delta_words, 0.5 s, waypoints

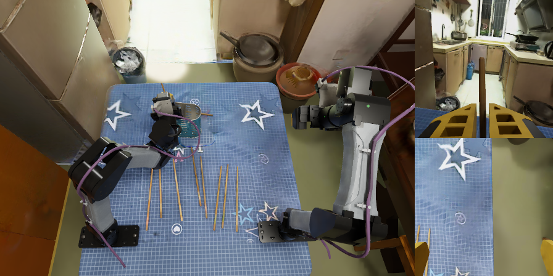R 325 619 394, -1 89 46, 100 0 1, 93. L -145 701 548, -15 -15 98, 99 -10 14, 6. Camera 920, 1 88 47, 100 -1 0

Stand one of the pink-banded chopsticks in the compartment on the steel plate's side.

R right 0 L down 17 near 4 tipnear 1 open 13
